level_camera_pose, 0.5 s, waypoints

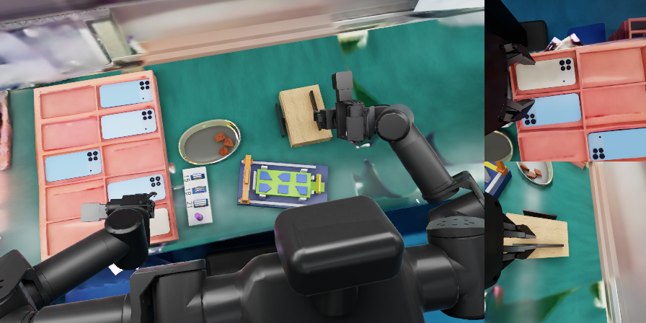R 239 1080 433, -25 87 43, 96 17 21, 17. L -279 1089 127, -8 100 3, -6 -3 100, 76. Camera 1175, 0 97 26, 100 0 0
R560770358475587543596517521017 L430772282492600503494497600076

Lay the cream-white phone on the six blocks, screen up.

R560770358475587543596517521016 L421774275490599499482500598076
